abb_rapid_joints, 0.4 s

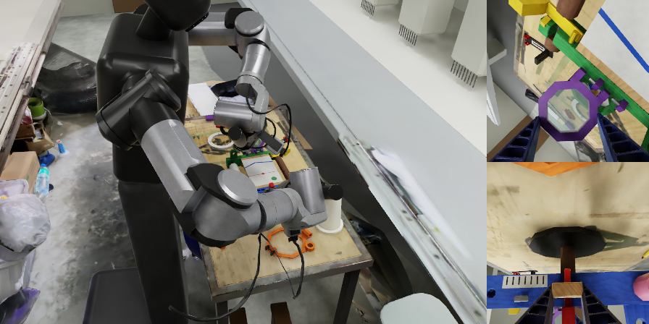R joints -45 -69 59 -97 -125 52 1, 299 -110 88, -11 70 -70, -99 -15 0, 26. L joints -105 14 -95 -100 89 109 25, 272 94 148, 25 62 -74, -64 -47 -61, 55. Camera 113 -981 905, 9 78 -62, 99 -12 0
T_ROB_R: MoveAbsJ [-45.3,-68.6,59.0,-96.6,-125.1,52.2,1.4], vmax, fine, tool0;
T_ROB_R: g_MoveTo 25.9;
T_ROB_L: MoveAbsJ [-105.2,13.6,-95.1,-99.6,88.9,108.6,25.0], vmax, fine, tool0;
T_ROB_L: g_MoveTo 55.3;

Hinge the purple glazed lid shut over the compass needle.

T_ROB_R: g_MoveTo 0.0;
T_ROB_L: MoveAbsJ [-105.0,13.3,-95.3,-99.7,88.8,108.5,24.3], vmax, fine, tool0;
T_ROB_L: g_MoveTo 15.0;
